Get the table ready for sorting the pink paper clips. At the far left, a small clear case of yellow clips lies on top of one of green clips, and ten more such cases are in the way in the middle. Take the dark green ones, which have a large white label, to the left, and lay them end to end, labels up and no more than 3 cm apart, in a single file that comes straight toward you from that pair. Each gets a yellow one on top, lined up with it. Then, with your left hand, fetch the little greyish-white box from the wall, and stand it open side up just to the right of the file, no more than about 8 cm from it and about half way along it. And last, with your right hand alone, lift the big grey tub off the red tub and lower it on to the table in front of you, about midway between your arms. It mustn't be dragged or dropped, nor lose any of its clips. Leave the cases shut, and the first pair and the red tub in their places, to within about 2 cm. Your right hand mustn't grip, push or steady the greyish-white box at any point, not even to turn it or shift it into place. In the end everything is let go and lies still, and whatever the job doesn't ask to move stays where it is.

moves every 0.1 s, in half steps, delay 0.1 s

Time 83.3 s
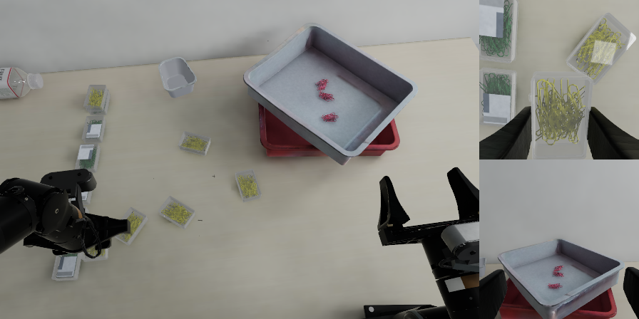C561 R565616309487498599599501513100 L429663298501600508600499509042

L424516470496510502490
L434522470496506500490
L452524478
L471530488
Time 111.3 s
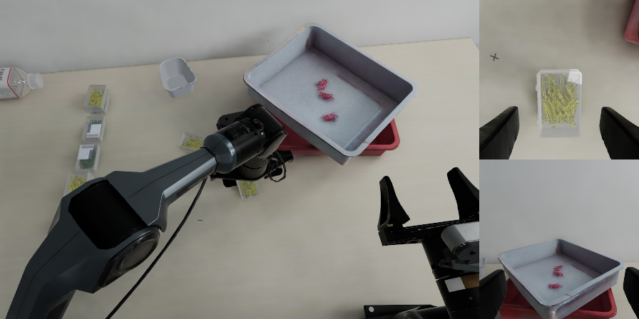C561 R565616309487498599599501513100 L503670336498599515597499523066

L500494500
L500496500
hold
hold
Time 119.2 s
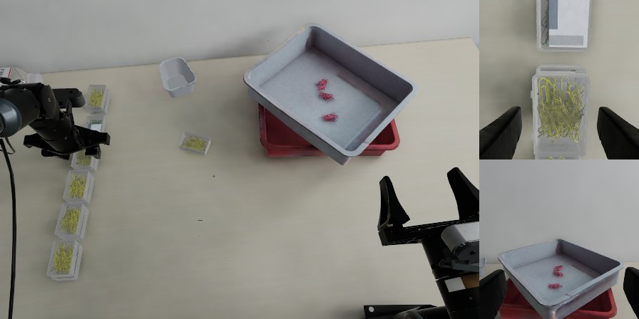C561 R565616309487498599599501513100 L411673352501599513600499501062

L502514504
L502512504
L500506504
hold
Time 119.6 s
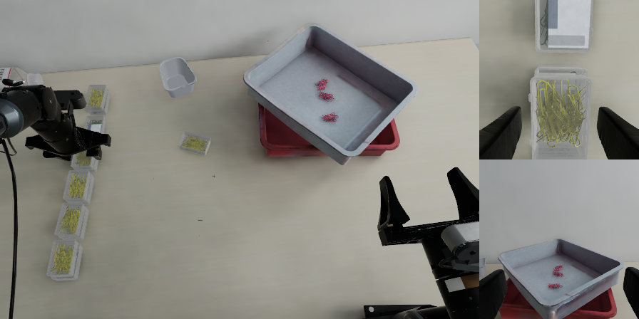C561 R565616309487498599599501513100 L412675352501599513600499502062

hold
hold
L500476502
L500454502
L524444504502494500500
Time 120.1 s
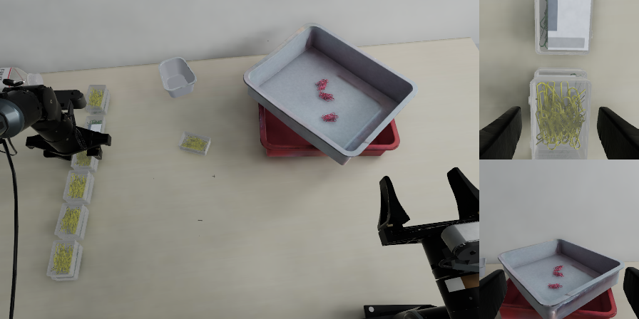C561 R565616309487498599599501513100 L412674353501599514600499502062

L550442506502490500500
L570458508502474498500
L580472509502464496500
L578482509502454496500
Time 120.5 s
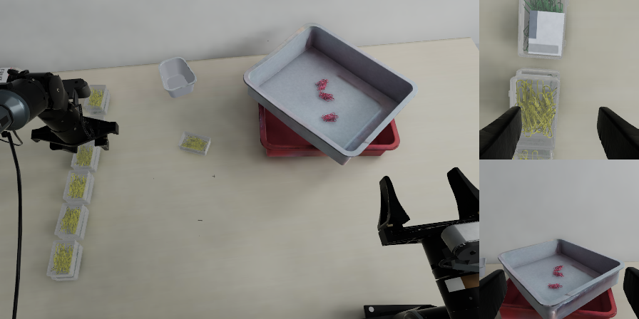C561 R565616309487498599599501513100 L420668355502599515599496513062

L574486508504450496500
L573492510504450496500
L574498508502450496500
L572502508502450496500
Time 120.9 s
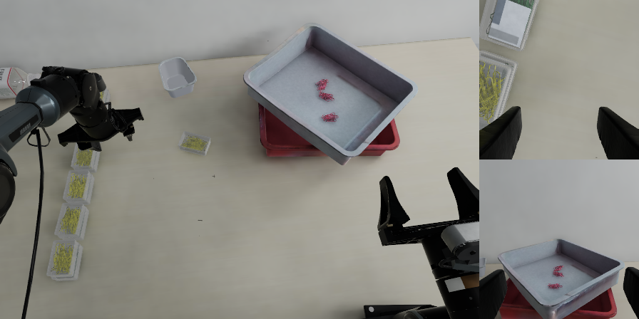C561 R565616309487498599599501513100 L432667356500598518591492540062

L572502508502450496500
L572502508502450496500
L572500508502450496500
L572500506502450496500
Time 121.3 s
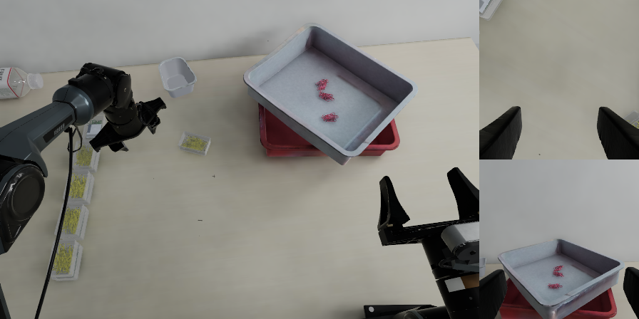C561 R565616309487498599599501513100 L445667358499598521577487563062

L570500506502450496500
L570500506500450496500
L568500506500450498500
L544500500500466500500
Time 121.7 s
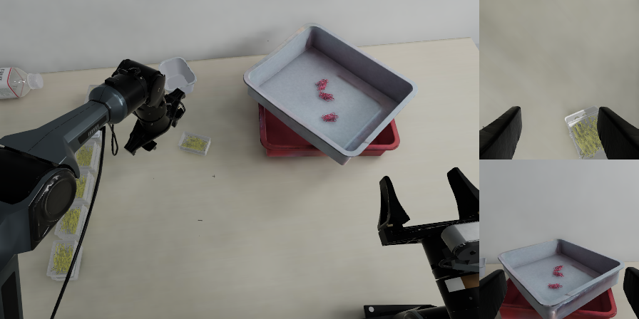C561 R565616309487498599599501513100 L457668360497597522556483581062

L538500499500470502500
L534500501500474502500
L536500501500472502500
L530500499500478502500
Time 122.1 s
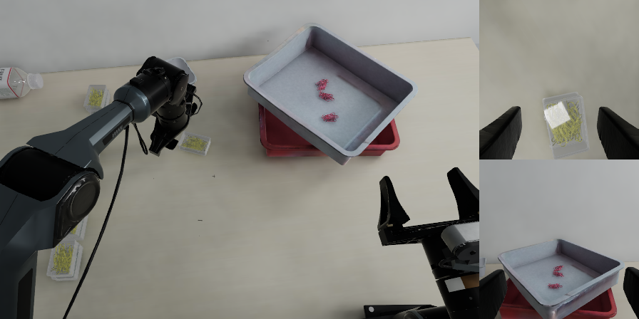C561 R565616309487498599599501513100 L464669361495597522541482589062

L522498496500486504500
L516498497500490504500
L514496497500494504500
L514498497500496504500
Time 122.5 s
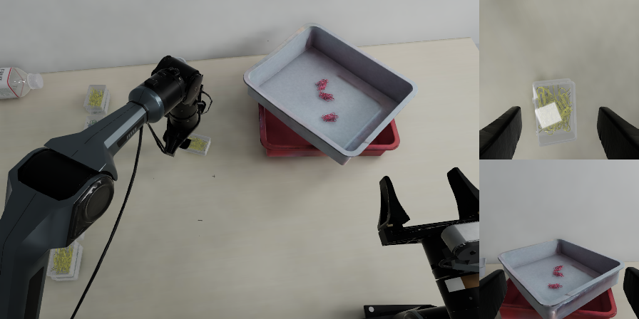C561 R565616309487498599599501513100 L468669361495597522535481592062

L514498497499496506500
L514498497499496506500
L512498495498496506500
L504496494
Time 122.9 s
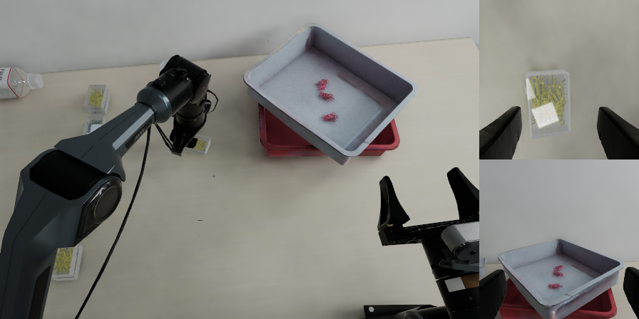C561 R565616309487498599599501513100 L471669362494597522533481592062

L499496494
L497496494
L497498494
L497498494
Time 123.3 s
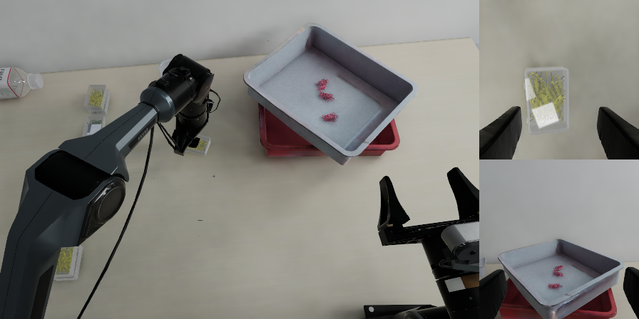C561 R565616309487498599599501513100 L471669361494597522533481593062

L499498494
hold
hold
hold
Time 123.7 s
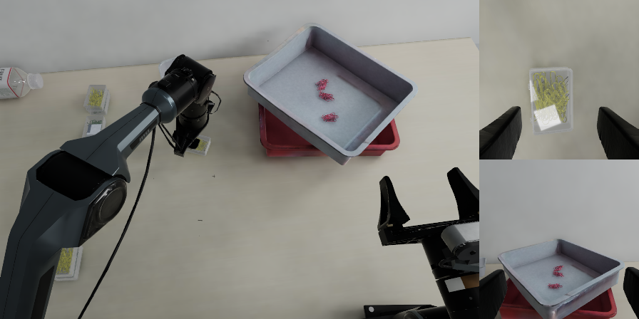C561 R565616309487498599599501513100 L471669361492597521533483593062

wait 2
L500518502500496500500
L502538500496492502500
L502554500494492503500
L502562500492494503500
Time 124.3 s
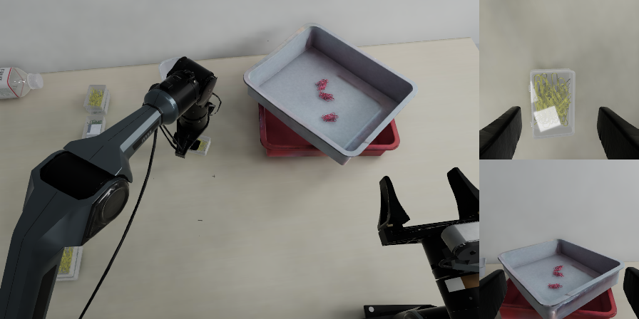C561 R565616309487498599599501513100 L471673361490598520530484594062

L500548498494498503500
L500530498
L500514500
L502506502
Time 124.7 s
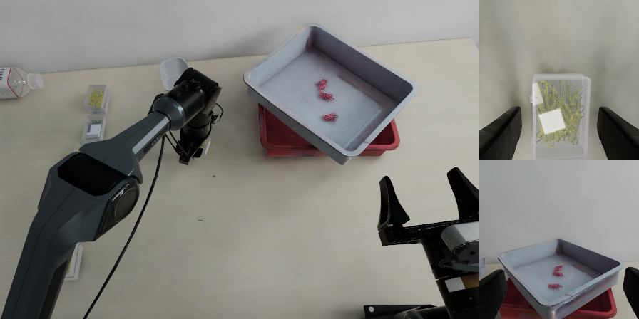C561 R565616309487498599599501513100 L471679360488598516529488595062

L502504502500500498493
L502504502500500498493
hold
hold
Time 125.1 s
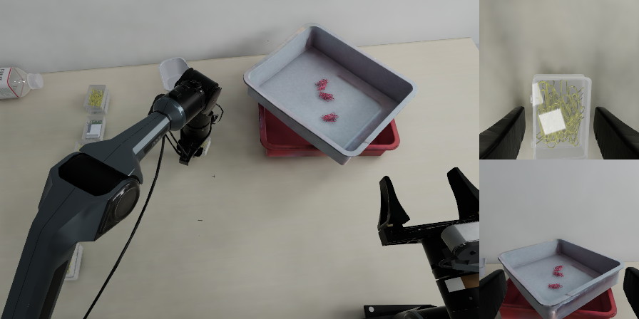C561 R565616309487498599599501513100 L471679360488598516529488595056

hold
hold
L502500500500500500460
L500500500500500500460
L500500500500500500460
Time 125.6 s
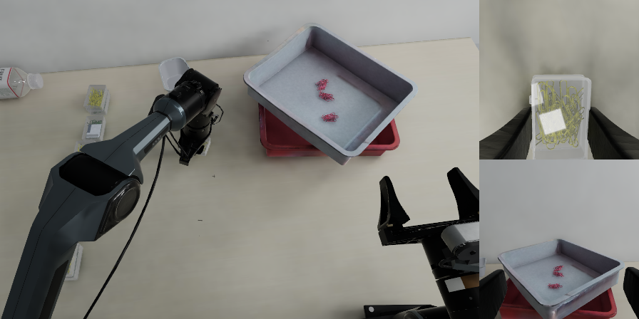C561 R565616309487498599599501513100 L471680360488598516529488595042

L500500500500500500460
L500500500500500500460
L500480500502500498490
L500462500504500496490
L488436501508500497490
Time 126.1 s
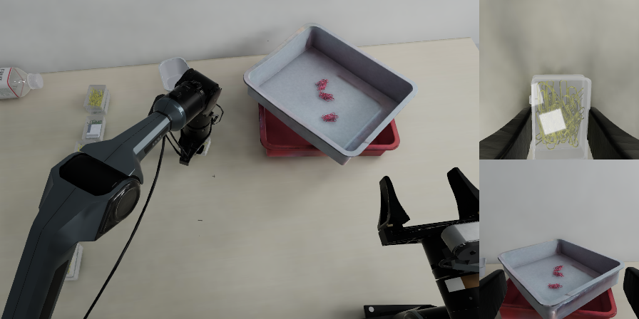C561 R565616309487498599599501513100 L471679360488598516529488595042

L478416504510500495490
L479434506508500495490
L485460507506500497490
L492484503
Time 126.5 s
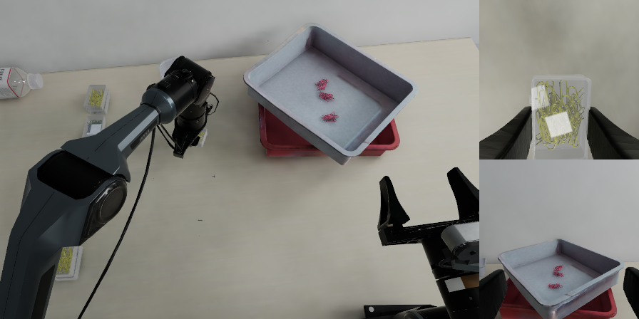C561 R565616309487498599599501513100 L469669361490597521529483594042

L496494500
L498492500
L498492500
L498490500
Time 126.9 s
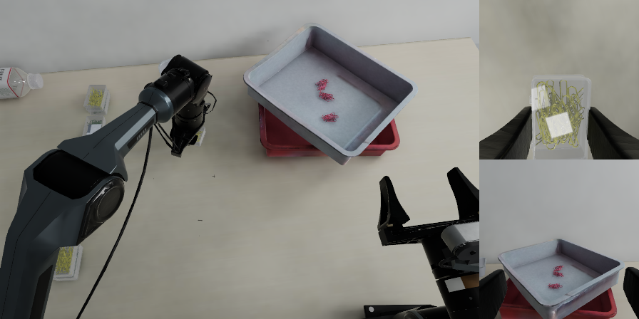C561 R565616309487498599599501513100 L469669360490597520529483594042

L500492500
L500496502
hold
hold
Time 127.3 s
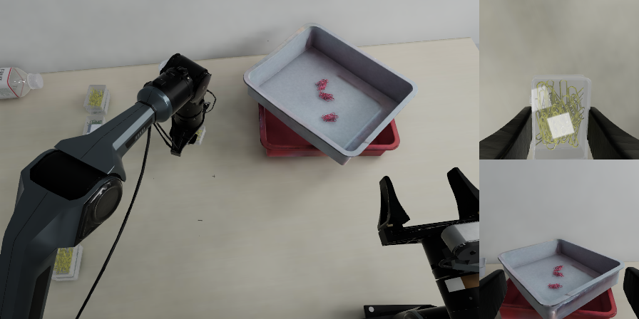C561 R565616309487498599599501513100 L469668360491597521529482594042

hold
L478498504498506502490
L457496506498512502490
L439496509498528504490
L433494512498538506490
L437494513498546506490
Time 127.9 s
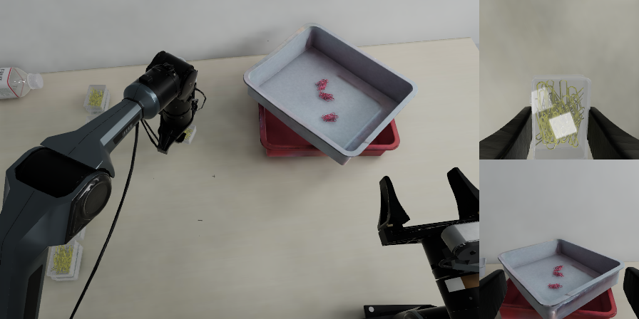C561 R565616309487498599599501513100 L460668362492598520540485590042

L439494511496550506490
L441494509496550506490
L441494509496552506490
L439494509495550508490
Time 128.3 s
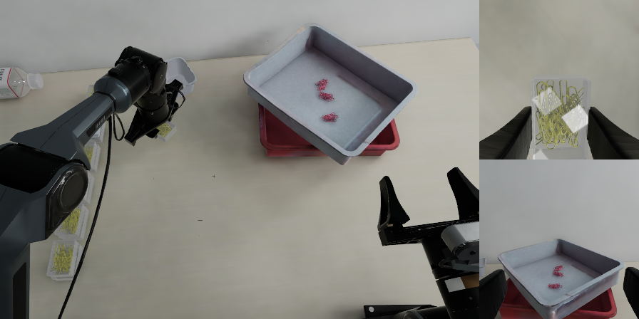C561 R565616309487498599599501513100 L450667365495598519564488576042

L439494511495550508490
L441494511496550506490
L439494509496552506490
L439494509496552506490
